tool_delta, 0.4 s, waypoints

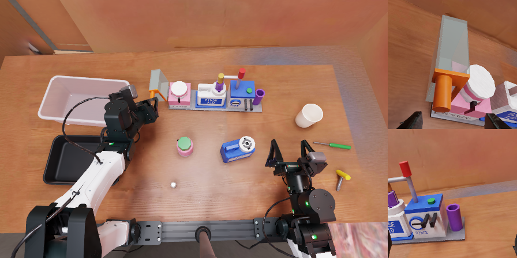R 274 607 180, -4 3 100, 99 16 3, 93. L -159 643 342, 27 45 85, 87 -50 -1, 45. Camera 801, -1 94 35, 100 1 0

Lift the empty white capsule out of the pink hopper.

R500500500 L471571521552493507527
